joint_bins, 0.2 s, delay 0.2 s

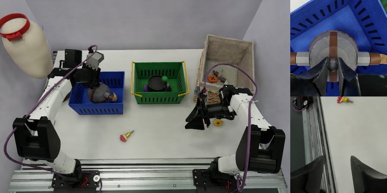R joints -7 81 55 -78 -69 -73, 194 -178 166, 2 93 -35, 85 -20 -49, 43. L joints -5 90 78 -38 19 19, 395 227 177, 57 -36 -74, -52 -86 2, 15. Camera -162 3 941, 53 0 -85, -1 -100 0

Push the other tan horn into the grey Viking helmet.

128 128 128 128 128 128 114 128 132 112 148 128 128 0
